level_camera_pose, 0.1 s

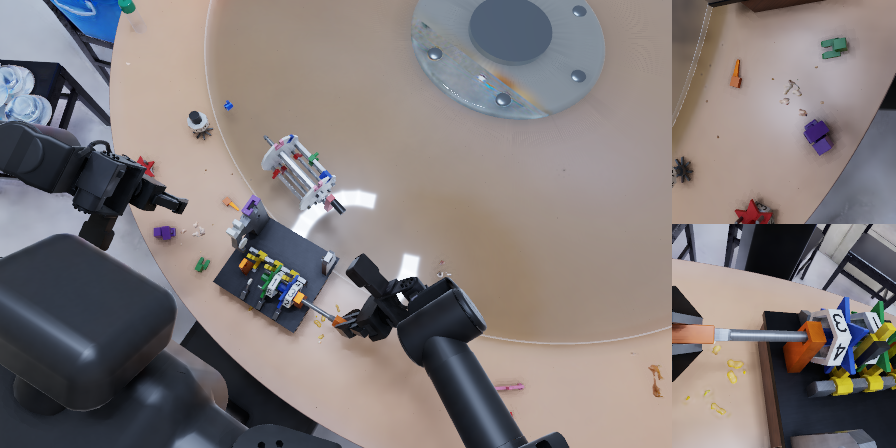R 20 897 60, -64 76 -14, 44 51 74, 14. L -358 804 326, 11 95 31, -87 -6 49, 106. Camera 1010, 0 95 30, 100 0 0
R505724265436576486544551574014 L410701332511595531413494549106

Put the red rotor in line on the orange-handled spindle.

R505724265436576486544551574000 L404704337506595532406495534106
